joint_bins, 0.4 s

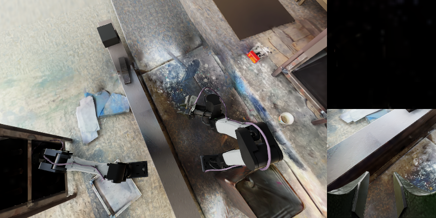R joints 12 91 24 39 -51 -24, 296 -59 454, 38 88 -29, 92 -38 3, 40. L joints 76 179 107 38 -17 -11, 106 837 137, -8 84 -54, 100 10 0, 19. Camera 40 44 1271, 31 -1 -95, -9 -100 -1

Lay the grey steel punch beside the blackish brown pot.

128 128 128 128 128 128 119 128 128 127 130 129 127 0
